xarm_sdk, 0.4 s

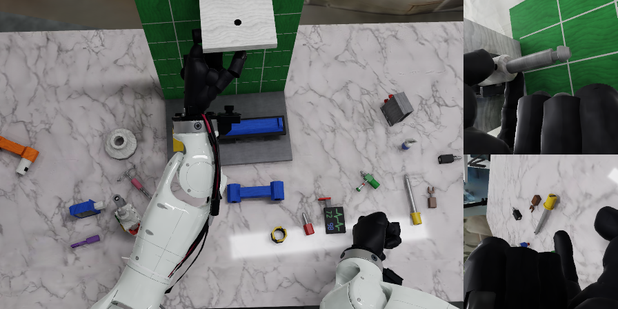R 283 -348 81, -15 -49 -86, -96 27 1, 36, tips -21 -133 199, -8 -174 194, -30 -137 94, -13 -136 82, 2 -128 80. L 589 -39 380, 30 -81 50, 94 34 -1, 21, tips -30 151 185, -20 170 179, -29 139 85, -18 136 76, 1 130 70. Camera 165 -24 1124, 29 0 -96, -2 -100 0
right.set_servo_cartesian([283.2, -348.2, 81.3, 179.5, -31.1, -105.5])
right.set_gripper_position(332)
right.move_thumb(-20.6, -133.4, 199.2)
right.move_index(-8.2, -173.7, 193.9)
right.move_middle(-29.7, -137.5, 94.5)
right.move_ring(-13.3, -136.2, 82.5)
right.move_little(1.9, -128.4, 80.1)
left.set_servo_cartesian([588.7, -39.1, 379.9, -1.3, 60.3, -71.0])
left.set_gripper_position(191)
left.move_thumb(-30.0, 151.2, 184.7)
left.move_index(-20.0, 170.1, 179.2)
left.move_middle(-28.9, 138.8, 85.5)
left.move_ring(-17.9, 135.7, 75.6)
left.move_little(0.9, 130.2, 69.6)

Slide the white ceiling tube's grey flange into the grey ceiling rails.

right.set_servo_cartesian([283.3, -348.3, 81.3, 179.5, -31.0, -105.6])
right.set_gripper_position(363)
right.move_thumb(-19.9, -133.9, 199.0)
right.move_index(-7.8, -173.1, 193.6)
left.set_servo_cartesian([583.4, -39.3, 378.9, -1.6, 60.6, -71.1])
left.set_gripper_position(0)
left.move_thumb(-30.5, 151.8, 184.5)
left.move_index(-20.1, 170.2, 179.3)
